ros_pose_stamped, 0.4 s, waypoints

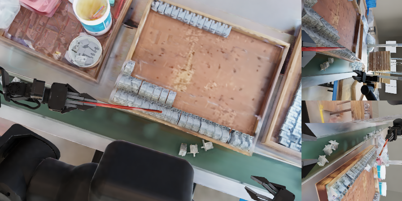R 133 -336 107, 24 92 -31, 97 -25 0, 31. L 203 218 195, 19 -95 -26, -98 -20 0, 7. Camera 123 0 1109, 16 5 -99, 32 -95 0
right_pose: {position: {x: 0.1327, y: -0.3361, z: 0.1066}, orientation: {x: -0.639, y: -0.496, z: -0.464, w: 0.360}}
right_gripper: {position: 0.0312}
left_pose: {position: {x: 0.2031, y: 0.2178, z: 0.1947}, orientation: {x: 0.613, y: -0.502, z: 0.471, w: 0.387}}
left_gripper: {position: 0.0070}

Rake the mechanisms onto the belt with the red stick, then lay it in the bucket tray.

right_pose: {position: {x: 0.1327, y: -0.3365, z: 0.1066}, orientation: {x: -0.641, y: -0.498, z: -0.462, w: 0.358}}
right_gripper: {position: 0.0318}
left_pose: {position: {x: 0.2694, y: 0.3065, z: 0.2264}, orientation: {x: 0.722, y: -0.403, z: 0.484, w: 0.287}}
left_gripper: {position: 0.0000}
